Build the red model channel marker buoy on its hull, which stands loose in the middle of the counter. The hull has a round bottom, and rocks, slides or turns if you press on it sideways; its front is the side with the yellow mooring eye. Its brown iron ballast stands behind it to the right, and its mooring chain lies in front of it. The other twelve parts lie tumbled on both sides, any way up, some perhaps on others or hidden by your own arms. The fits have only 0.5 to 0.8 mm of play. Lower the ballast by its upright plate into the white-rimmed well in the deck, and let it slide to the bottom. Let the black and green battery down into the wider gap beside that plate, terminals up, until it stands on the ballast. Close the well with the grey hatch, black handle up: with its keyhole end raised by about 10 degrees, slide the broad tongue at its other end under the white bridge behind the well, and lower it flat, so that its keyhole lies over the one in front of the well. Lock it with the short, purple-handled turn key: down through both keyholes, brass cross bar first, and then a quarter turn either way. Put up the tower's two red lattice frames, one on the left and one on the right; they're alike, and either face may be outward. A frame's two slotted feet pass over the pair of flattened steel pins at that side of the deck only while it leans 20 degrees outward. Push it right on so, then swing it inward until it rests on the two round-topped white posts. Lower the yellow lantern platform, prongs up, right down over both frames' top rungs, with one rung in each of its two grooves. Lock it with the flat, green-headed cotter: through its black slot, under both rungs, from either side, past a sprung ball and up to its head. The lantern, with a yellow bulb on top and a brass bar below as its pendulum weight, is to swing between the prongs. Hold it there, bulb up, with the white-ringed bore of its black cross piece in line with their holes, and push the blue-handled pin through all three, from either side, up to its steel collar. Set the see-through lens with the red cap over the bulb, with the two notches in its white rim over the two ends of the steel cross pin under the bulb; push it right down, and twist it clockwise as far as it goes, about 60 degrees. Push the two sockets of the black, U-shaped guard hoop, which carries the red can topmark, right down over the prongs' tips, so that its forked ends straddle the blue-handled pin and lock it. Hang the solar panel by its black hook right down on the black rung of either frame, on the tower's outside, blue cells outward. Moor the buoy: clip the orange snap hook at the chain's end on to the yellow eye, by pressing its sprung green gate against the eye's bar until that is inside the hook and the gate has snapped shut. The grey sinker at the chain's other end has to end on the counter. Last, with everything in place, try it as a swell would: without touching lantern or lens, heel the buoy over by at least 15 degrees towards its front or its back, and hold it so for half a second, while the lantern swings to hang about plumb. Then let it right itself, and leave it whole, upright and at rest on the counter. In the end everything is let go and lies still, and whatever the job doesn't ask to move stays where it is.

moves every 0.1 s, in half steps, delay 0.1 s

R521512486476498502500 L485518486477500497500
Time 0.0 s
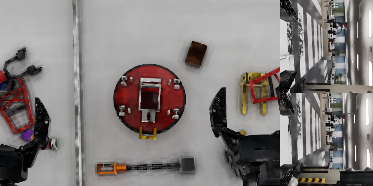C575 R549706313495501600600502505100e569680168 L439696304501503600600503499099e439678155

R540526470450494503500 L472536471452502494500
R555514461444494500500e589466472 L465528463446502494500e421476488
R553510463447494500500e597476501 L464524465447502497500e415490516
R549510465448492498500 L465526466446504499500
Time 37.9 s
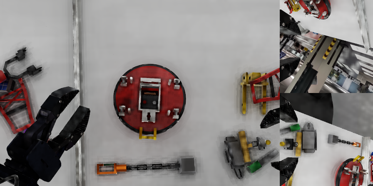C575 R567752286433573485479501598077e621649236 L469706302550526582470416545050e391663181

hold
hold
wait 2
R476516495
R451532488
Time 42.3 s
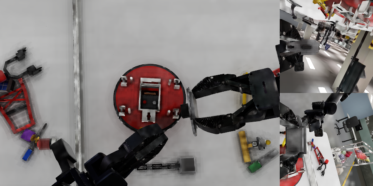C575 R523719299406530485494528596055e614653243 L509720289579488560467409525024e413682197

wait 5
L518498519
L532496534500502503500
L535492539
L521496529
L521498519
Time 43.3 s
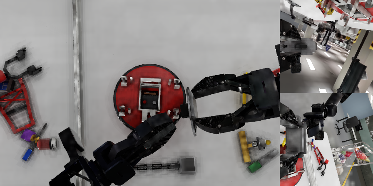C575 R523719299406530485494528596055e614653243 L514719295580489560468409525024e417684201

L521498516
L520496513
L516498512
L514500511
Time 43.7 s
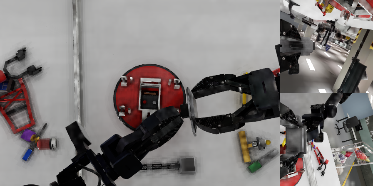C575 R523719299406530485494528596055e614653243 L517719298580489560468409526024e419685203

L513498510
L514498508
L516498509
L512498507
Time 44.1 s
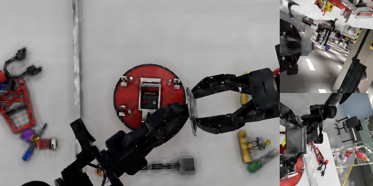C575 R523719299406530485494528596055e614653243 L520719300579489560468409526024e421685205

L505500504
hold
L503500500502500501476
L504498498502500501476
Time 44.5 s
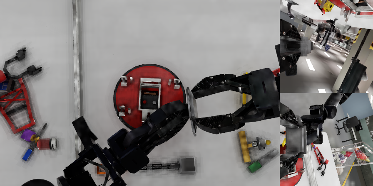C575 R523719299406530485494528596055e614653243 L520719300580489560469408525016e422685205

L503498500501500498484
L503498500500500500491
L503500500500500500491
L503498500500500500491
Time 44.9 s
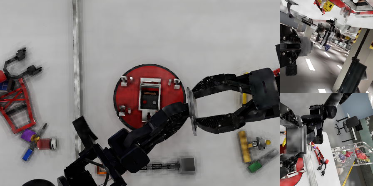C575 R523719300406530485494528596055e614653243 L520719300579489560469408525010e422685205

hold
hold
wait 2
R498498499500500500514
R498498499500500500512
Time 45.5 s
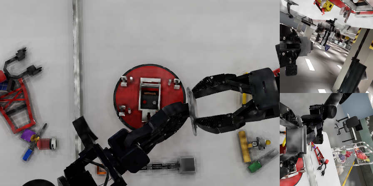C575 R523719300406530486494528596055e614653243 L520719300579489560469408525010e422685205

R498500499500500500510
hold
L497504500
L497504500
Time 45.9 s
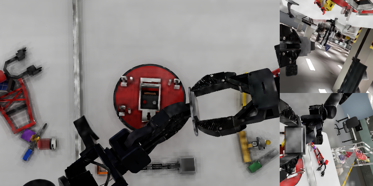C575 R523718299406530485494528596065e614653243 L521718300579489560468408525010e422685205

hold
hold
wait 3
R509496502
R519494505
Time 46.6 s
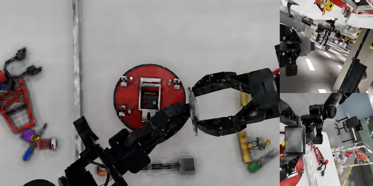C575 R523718299406530485494528596065e614653243 L520719300579489560469408525010e422685205

R535488507
R544484508
R530488507 L497470500501508526491
R509494504 L495440504503514552491
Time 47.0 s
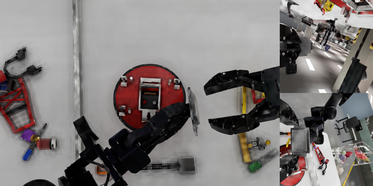C575 R530717300406531486495528596065e616652242 L521720299582498557478406528010e419684205

R499496502 L486418515508516556491
R499496502 L489434512508518556491
L481460518506516558491
L479472524506516558491
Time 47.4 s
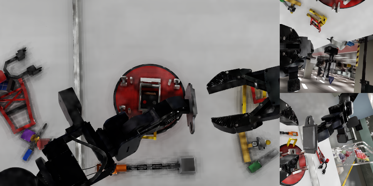C575 R530716300406531486494528596065e616651242 L517710302581533548523406525010e409678209

L476494525505518559491
L475506526507518560491e508482569
L473522525505518559491e520484570
L478530526504518558491
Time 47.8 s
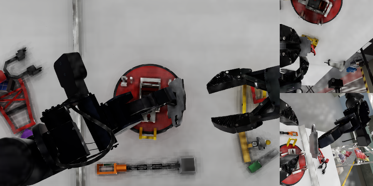C575 R530716300406531485494528596065e616651242 L511713306565565539565426517010e409674223

L474548528504516561491
L478554526504518561491
L481568518504518561491
L484574518504518561491
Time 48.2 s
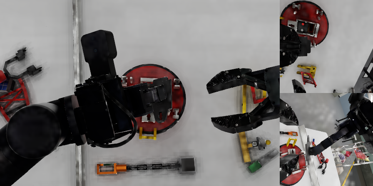C575 R530716300406530485494528596065e616651242 L505725311534587535592462506010e418670237

L488586509501518561491
L491592508501516561491
L495558504501510536491
L500518500500504510491
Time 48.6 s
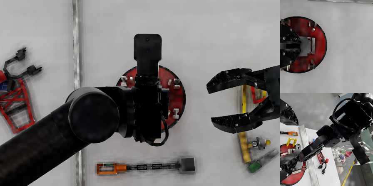C575 R530716300406530485494528596065e616651242 L504742311504594534600498495010e430669246

L494500505
hold
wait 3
L500504503
L501510506502498501491
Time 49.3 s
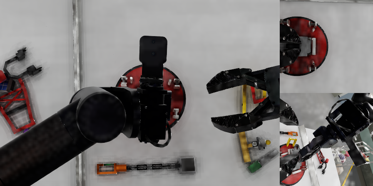C575 R530716300406530485494528596065e616651242 L503742312503594534600498495010e432668247

L499508504
L504506505
L503508510
L503504510e502486514
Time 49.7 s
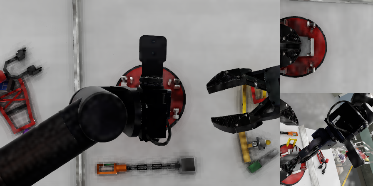C575 R530716300406530485494528596065e616651242 L503744314502594535600499496010e432668247

L501502508503500500491e496488512
L498502509506500499491
L499502504510500500491
L500502500513500500491
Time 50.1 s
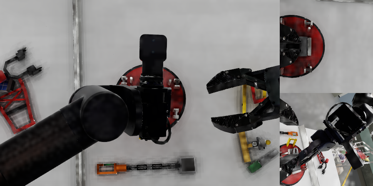C575 R530716300406530485494528596065e616651242 L503744315503592538600499495010e432667248

L500502497514498498491
L500502497514498498491
L500502497513500500491
L500502497513500500491
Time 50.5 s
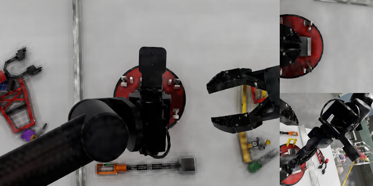C575 R530716300406530485494528596065e616651242 L503745315503588547600499495010e429670245

L501502498508500499491
hold
hold
hold
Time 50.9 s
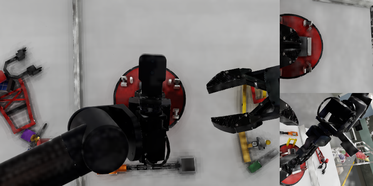C575 R530716300406530485494528596065e616651242 L503745315503586551600499495010e428671243

L500500500500498500514
L500500500500498500508
L500500500500500500506
hold
hold
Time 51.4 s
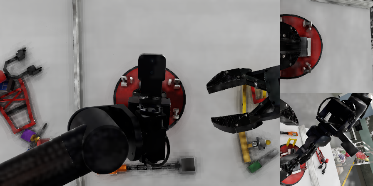C575 R530716300406530485494528596065e616651242 L503745315503586551600499496017e428671243

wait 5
L499490494
L500482490
L498470483
L497462478
L466462469494488495506
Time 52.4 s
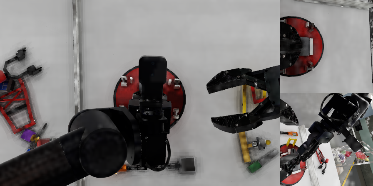C575 R530716300406530485494528596065e616651242 L503740311503586550600499496017e425671241

L435466463487478490506
L411480468481464485509
L411490472476454479506
L398500475473452479507
